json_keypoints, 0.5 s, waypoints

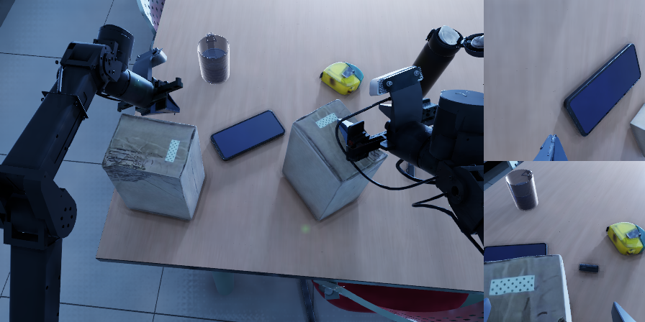R 484 -153 239, 71 48 -52, 53 -85 -6, 84. L 543 213 100, 27 -52 -81, 4 -83 55, 0. Camera 100 9 758, 46 6 -89, 15 -99 1
{"right": {"points": [399.4, -210.9, 301.6, 456.4, -109.4, 241.9, 511.7, -197.4, 235.8]}, "left": {"points": [510.9, 276.0, 196.5, 543.8, 204.7, 105.2, 543.0, 221.3, 94.1]}}

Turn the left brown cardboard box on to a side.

{"right": {"points": [353.7, -106.5, 256.5, 399.9, -2.2, 192.6, 471.6, -50.5, 250.0]}, "left": {"points": [466.5, 381.7, 185.8, 498.9, 283.2, 124.6, 500.6, 295.5, 108.9]}}
